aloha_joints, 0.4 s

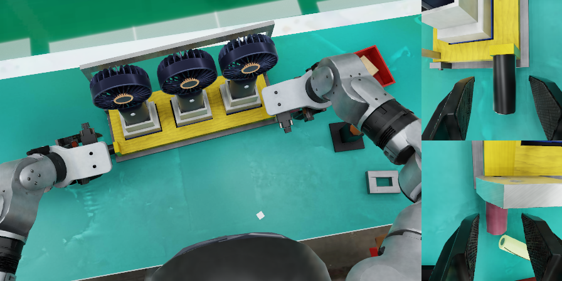R joints -58 -53 60 21 1 15 60, 316 -179 22, 12 19 -98, 99 8 13, 36. L joints -23 63 -27 6 -1 -2 -51, 286 178 36, 34 -49 -80, -93 -7 -35, 48. Camera 98 16 731, 24 -4 -97, -17 -99 0
[-0.404, 1.093, -0.465, 0.107, -0.025, -0.034, -0.889, 0.59, -1.006, -0.923, 1.051, 0.369, 0.010, 0.264, 1.039, 0.44]

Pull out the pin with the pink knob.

[-0.410, 1.083, -0.474, 0.124, -0.015, -0.041, -0.884, 0.58, -1.003, -0.917, 1.050, 0.386, 0.004, 0.264, 1.019, 0.43]
